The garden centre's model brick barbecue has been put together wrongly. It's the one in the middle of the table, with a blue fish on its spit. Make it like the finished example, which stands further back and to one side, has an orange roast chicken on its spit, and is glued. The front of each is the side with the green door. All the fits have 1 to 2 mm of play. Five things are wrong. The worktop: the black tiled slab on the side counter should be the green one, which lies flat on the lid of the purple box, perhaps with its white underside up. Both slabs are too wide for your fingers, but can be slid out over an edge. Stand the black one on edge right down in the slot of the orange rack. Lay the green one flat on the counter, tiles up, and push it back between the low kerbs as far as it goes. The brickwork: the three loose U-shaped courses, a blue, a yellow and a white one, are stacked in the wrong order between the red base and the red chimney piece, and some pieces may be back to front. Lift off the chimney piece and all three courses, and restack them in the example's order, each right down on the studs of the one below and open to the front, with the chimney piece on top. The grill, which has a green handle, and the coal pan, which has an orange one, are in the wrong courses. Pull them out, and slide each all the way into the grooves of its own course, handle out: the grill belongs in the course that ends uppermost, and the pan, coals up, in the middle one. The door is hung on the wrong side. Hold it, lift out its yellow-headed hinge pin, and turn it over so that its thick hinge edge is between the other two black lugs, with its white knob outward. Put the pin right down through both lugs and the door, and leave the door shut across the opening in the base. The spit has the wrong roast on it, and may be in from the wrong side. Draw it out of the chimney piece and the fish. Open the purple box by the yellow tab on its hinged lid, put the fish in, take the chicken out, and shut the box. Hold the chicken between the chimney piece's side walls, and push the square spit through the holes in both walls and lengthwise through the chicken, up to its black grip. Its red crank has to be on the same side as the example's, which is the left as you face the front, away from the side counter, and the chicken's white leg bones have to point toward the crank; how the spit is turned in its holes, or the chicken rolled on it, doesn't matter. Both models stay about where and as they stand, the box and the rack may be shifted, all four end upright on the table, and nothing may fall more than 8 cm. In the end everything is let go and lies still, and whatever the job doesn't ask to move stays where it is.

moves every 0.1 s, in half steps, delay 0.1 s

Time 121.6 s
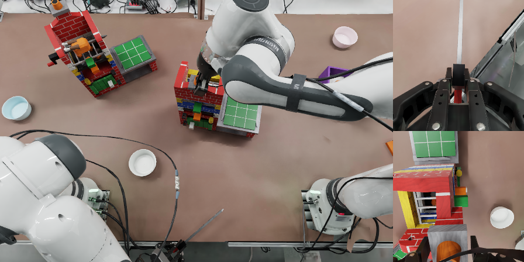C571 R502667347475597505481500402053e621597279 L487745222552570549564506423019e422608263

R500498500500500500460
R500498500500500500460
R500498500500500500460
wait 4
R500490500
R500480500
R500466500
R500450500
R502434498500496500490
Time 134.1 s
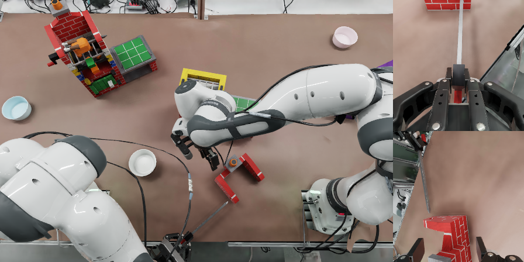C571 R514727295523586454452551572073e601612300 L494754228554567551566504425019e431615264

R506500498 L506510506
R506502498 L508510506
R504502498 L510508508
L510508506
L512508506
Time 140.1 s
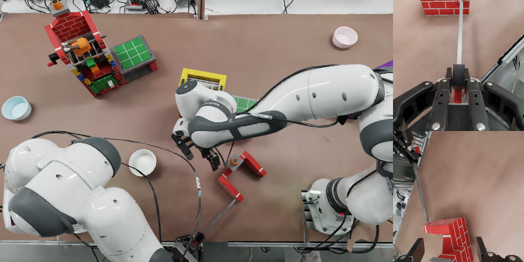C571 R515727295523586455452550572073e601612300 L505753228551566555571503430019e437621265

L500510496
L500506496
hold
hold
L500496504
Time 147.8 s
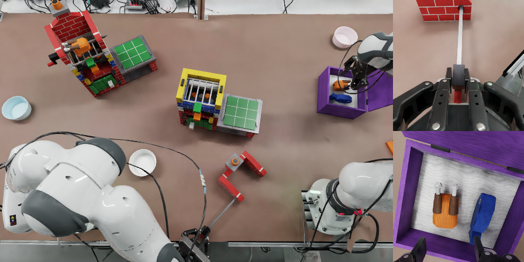C571 R669736391487599500507501400068e648600297 L511756233552563558572504431019e440624265

R532498518496520506500 Le504504510
R524498512496514506500
R520496508496512506500
R514496504498508504500
R510494502498506504500
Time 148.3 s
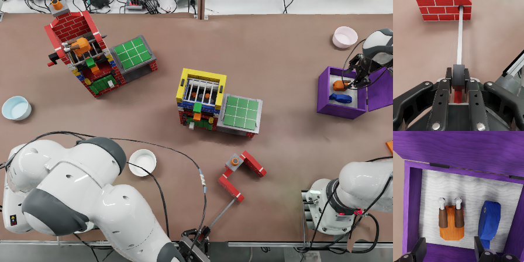C571 R673737393486599500499500400068e650602300 L511756233551564558573503431019e440624266

R506494500
R506494500
R506494500
R506494500
R506494500
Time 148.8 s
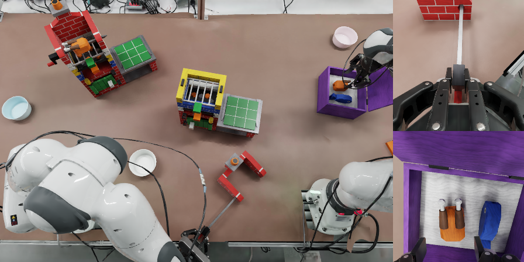C571 R674737393485599500497500400068e651602301 L511756233551564558573504432019e440625267

R504496500
hold
hold
hold
hold
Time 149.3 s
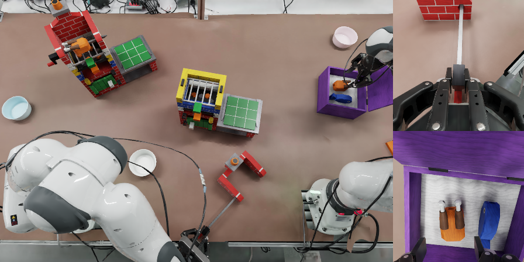C571 R674736393484599500496499400068e651602301 L510756234551563558573504431019e440625267

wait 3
R496518502
R494538502
R492554502
R492560504
R492554506
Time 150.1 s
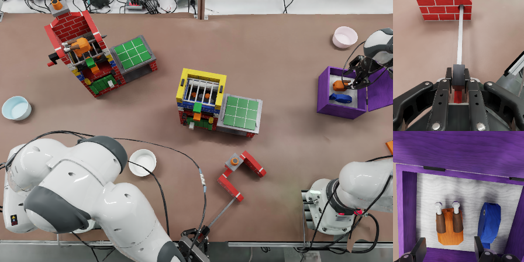C571 R674740393483599499497498400068e652603303 L510756234551563558573504431019e440625267

R490546506
R488534508
R488526508
R490518508
R492516508
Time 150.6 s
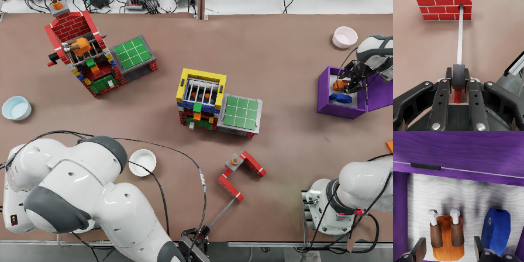C571 R673748393483599498497497400068e653606308 L510756234551563558573504431019e440625267

R492518506
R492516506
R492516506
R490516506
R492512506
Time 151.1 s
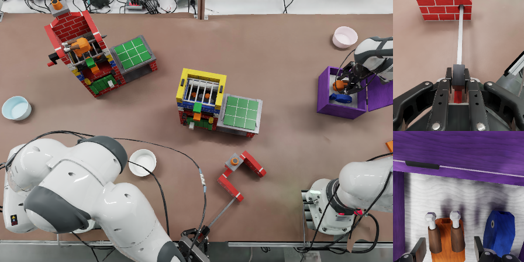C571 R673750393483599498497497400068e653607309 L510756234551563558573504431019e440625267

R492508506
R492504506
R494502506
R494502506
R494502504
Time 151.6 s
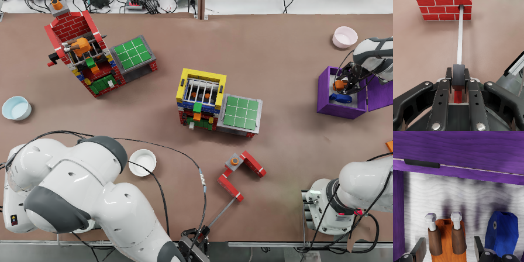C571 R673751393483599499497498400068e653607310 L510756234551563558572504431019e440625267

R494504498
R496504494
R498502494
R500500494
hold
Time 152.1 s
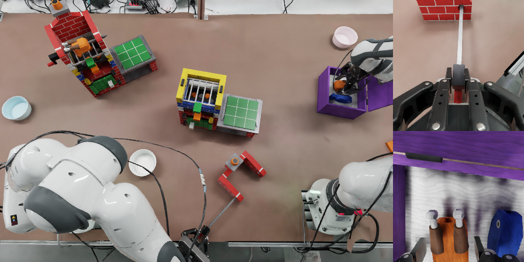C571 R672752394484599500497499400068e653607310 L510756234551563558572504431019e440625267

R500496498
R500496500
R500496500
R500496500
R500496500
R500496500
R500496500
R500496500
R500496500500502500460
R500496500500502500460
R500496500500502500460
R500496500500500500460
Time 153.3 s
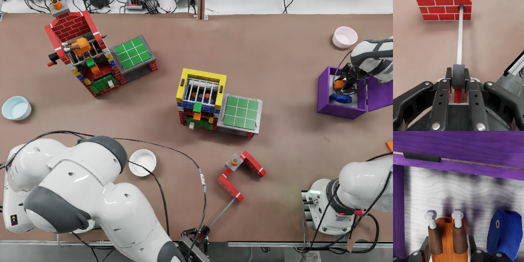C571 R672752394484599500497499400049e653607310 L510756234551563558572504431019e440625267

R500496498500500500460
R500496498500500500460
R500496498500500500460
hold
hold
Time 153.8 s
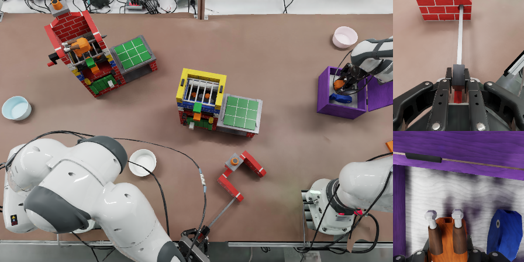C571 R672752394484599500497500400045e653607310 L510756234551563558572504431019e440625267

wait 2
R500476496
R500450498
R500418496
R500396494
R502400488498498496490
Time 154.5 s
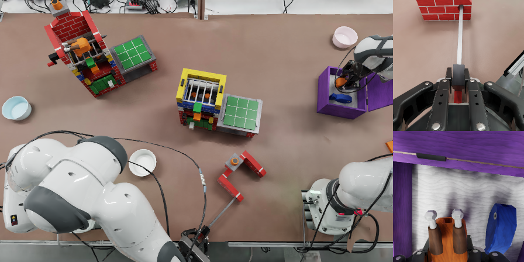C571 R671745394483599501497500400045e652605306 L511756234551563558572504431019e440625267

R502412482496494492490
R498438468496488484490
R494458458494482478490
R478458432494466464490
R465448410492454452490
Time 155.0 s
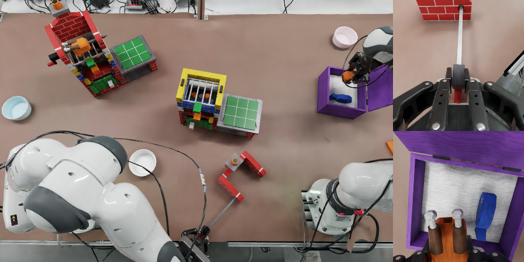C571 R669731392489599500503501400045e647599294 L511756234551563558572504431019e440625267

R447430388494438442490
R431414372496428436490
R419406361496416436490
R417404357496410436490
R413412359492400444490
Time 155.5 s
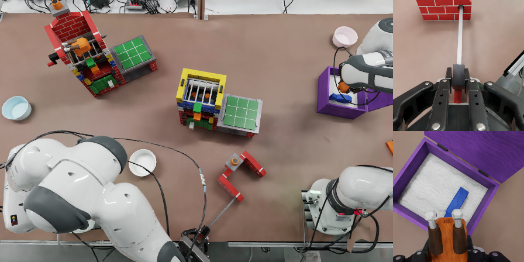C571 R654718370528596499547485413045e638595267 L511756234551563558572504431019e440624267

R409420367488392450490
R399438383480384466490
R391454401474380478490
R381470411468378490490
R369482415460378496490
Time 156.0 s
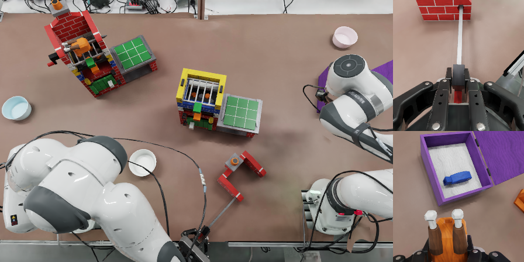C571 R635710348543590512585465460045e639600237 L511756234551563558572504431019e440624267

R363490411458378498490
R361494407456378500490
R359498401456378498490
R359498397458378498490
R361504393460376496490
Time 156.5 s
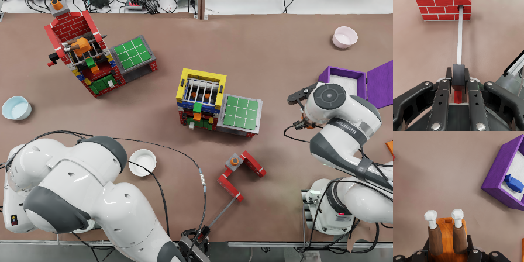C571 R609711329533593516584463541045e656604231 L511756233552563558572504431019e440624267

R363510391462376496490
R367528391464374494490
R371544393466374492490
R373568397470374492490
R375588397472374492490
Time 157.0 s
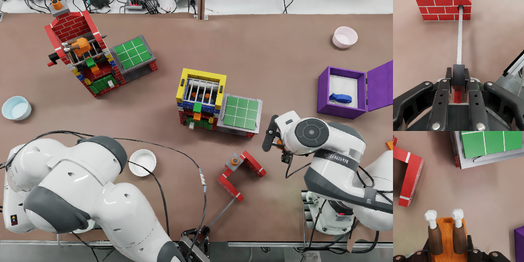C571 R585716308521596519525476594045e666603241 L511756233552563558572504431019e440624267

R387598405474382492490
R397600409478390492490
R413590425482408492490
R424580437486420494490
R438564452490436494490
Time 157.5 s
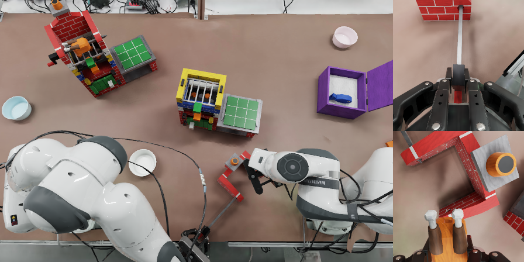C571 R569732291510598517458489590045e655596255 L511756233552563558572504431019e440624267

R446552464494446496490
R452538474498458496490
R454530482498464498490
R458522486500472498490
R460518490500476498490
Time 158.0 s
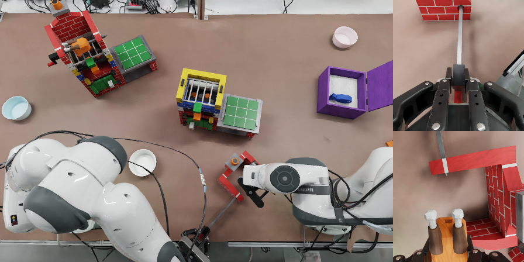C571 R565740284507599515436493577045e645594259 L511756233552563558572504431019e440624267

R464512494500482498490
R466508496500486498490
R468506498500488498490
R468506498500490500490
R468506498500490500490
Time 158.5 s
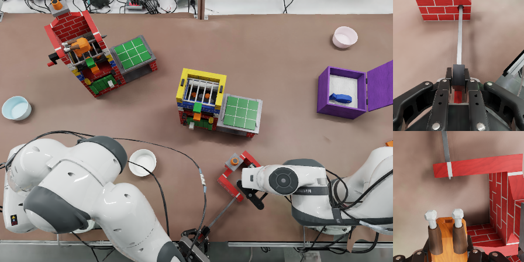C571 R564741283507599516432493573045e642594260 L511756233552563558572504431019e440624267

R474508496500492498490
R484508496500494498490
R492508498
R498504500
hold
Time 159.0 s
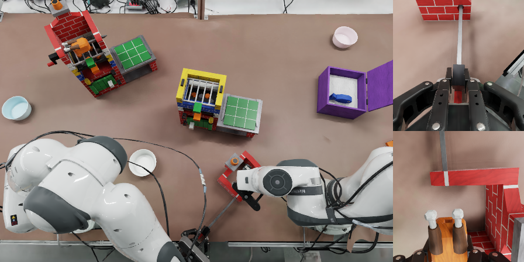C571 R560742283506599516429493570045e638594262 L511756233552563558572504431019e440624267

R504496502
R504494502
R504494502
R504494502
R504494502
R504494502
R504494502
R504494502
R508510500
R512526496
R514542496
R514556496
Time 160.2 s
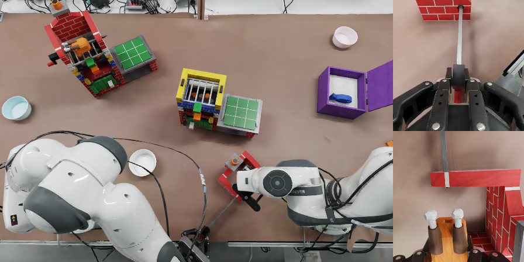C571 R560743283505598517428492569045e637594262 L511756233552563558572504431019e440624267

R510566496
R504574496496504496490
R500574494494504494490
R498570492494504494490
R492560490494504494490
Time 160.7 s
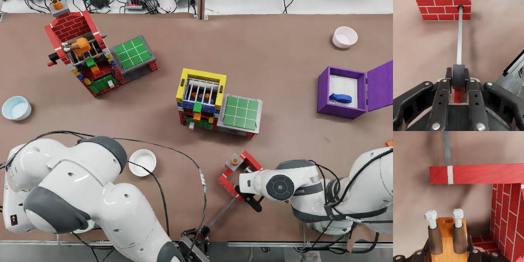C571 R562751283504598519428490568045e630594264 L511756233552563558572504431019e440624267

R486550490494504496490
R482544490494504496490
R482540492494504496490
R484534492494506496490
R484532490494506496490
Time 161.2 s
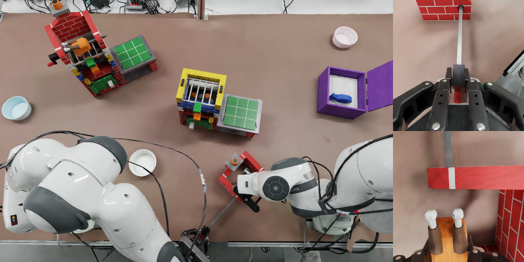C571 R561756283505598519428491568045e622596269 L511756233552563558572504431019e440624267

R484530490494504498490
R484528488496504498490 L502500504
R484526486496504496490 L506502506502500500490
R488524488496504496490 L508502506
R490522490496504496490 L512502508
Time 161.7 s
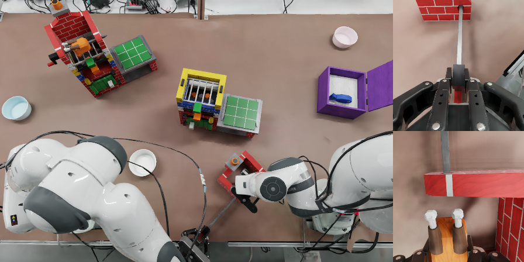C571 R560757282505598518428491569045e620596270 L511756234551563558572504431019e440624267

R492522492496504496490 L510502506
R494522492496504496490 L510500504
R494522492496504496490 L508500500
R496522492496504496490 L508500500
R498518494496502496490 L508500500
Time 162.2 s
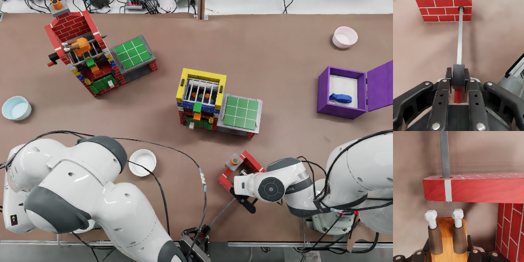C571 R559758282505598518428491569045e618597271 L511756235551563558572505431019e440625267

R500512498 L508500500
R502506500 L508500500
L506502498
R502494502 L506502496
R502492502 L504502496
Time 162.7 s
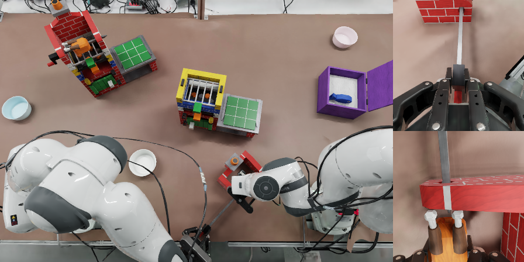C571 R558761281507599516429494570045e614598273 L512756235551563559573505432019e440625267

R502492502 L502502494
R502494502 L502502494
R502494504 L502502494
R502494504 L502502496
R502494504 L502504496
R502494504 L502504498
R502494502 L502504498
R502494502 L502504498
R504494502 L500504498
R506496502 L500504498
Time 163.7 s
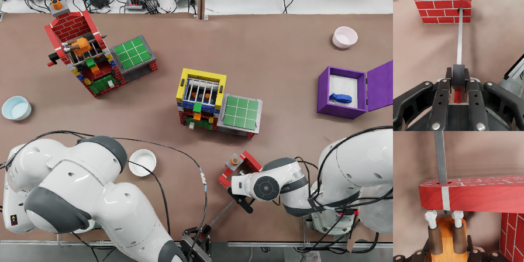C571 R558760281507599516429493570045e614598273 L512756235552563558572504431019e440625267

R506498500
R506500500
hold
hold
hold
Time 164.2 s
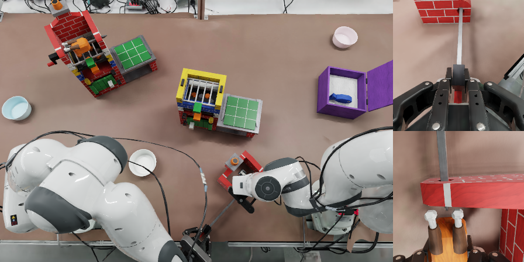C571 R559760281507598516429493570045e615598272 L512756235552563558572505431019e440625267

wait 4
L500500502502500498490
L502500502
L504500504
L508500506
L510498508
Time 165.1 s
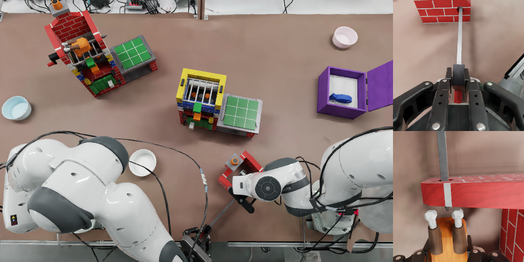C571 R559760281507598516429493570045e615598272 L512757235552562558572505431019e441626267

L512498510
L512498514
L512500514
L512500516502498498490
L510498516
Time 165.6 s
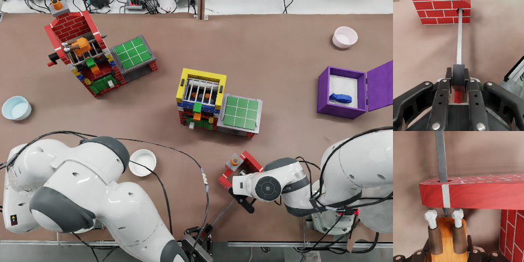C571 R559760281506598516429493570045e615598272 L514757236552562559572505431019e441626267

L510498516
L510498516
L512498518
L512498520
L514498522
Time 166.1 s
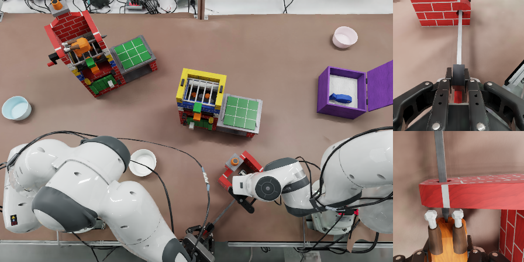C571 R559760281506598516429493570045e615598272 L515757237552561559573504431019e442627267

L514498524
L516498526
L518500526
L520500530
L524500532
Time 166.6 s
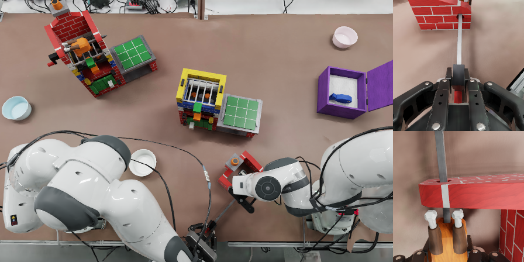C571 R559760281506598516429493570045e615598272 L518757239553560560573504432019e442627268

L524500534500500502490
L524500534
L524500532e502502528
L520500530e500502526
L516500526
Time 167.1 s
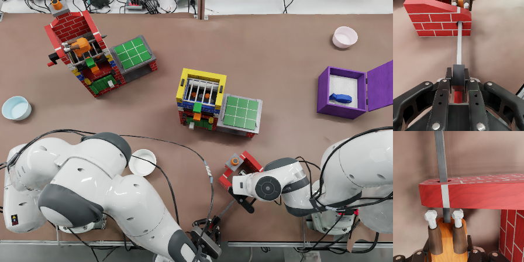C571 R559760281506598516429493570045e615598272 L522758243553559560573504432019e443628270

L514500522
L512500520
L512498520
L510500520
L510500520
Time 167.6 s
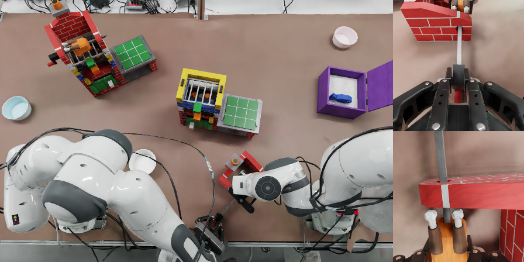C571 R559760281506598516429493570045e615598272 L525758246553559561573504432019e443629272

L508500516
L504500514
L502500512
L502500512
L502500512
L500500512
L500500510
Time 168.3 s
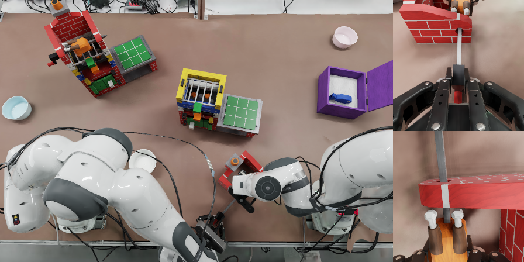C571 R559760281507598516429493570045e615598272 L526758247553559561573504432019e443629272

L500500508
L498498506
L496498504
L494498502
L494498502
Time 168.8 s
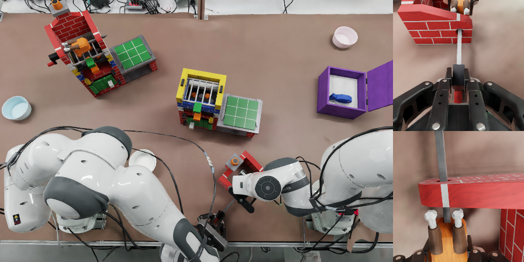C571 R559760281507598516429493570045e615598272 L527758248552561560573504432019e443629273

L494498502
L494498502
L494498502
L494498502
L494498502
R500498498 L498496502
R502498498500498500490 L502496504
L506496508
L510496512502500502490
L516496516
L522496522
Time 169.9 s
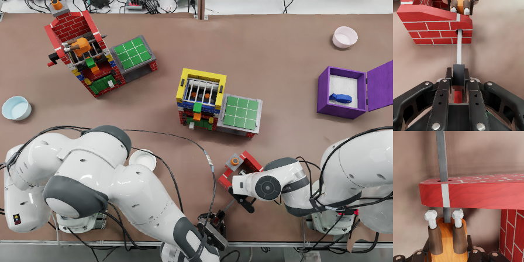C571 R559760281507598516428493570045e615598272 L527758249552561559572505431019e443629274

L526496524
L530496526
L532496526
L532496524
L532496522
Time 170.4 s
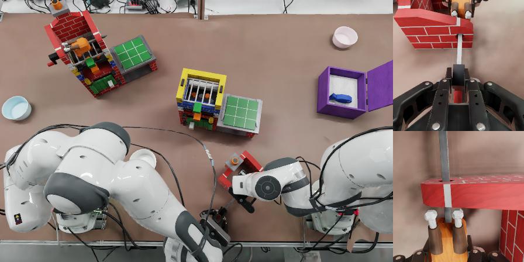C571 R559760281507598516428493569045e615598272 L529758252552562559572506431019e443628276

L530496520
L530496520
L532496522
L532496522
L534496524
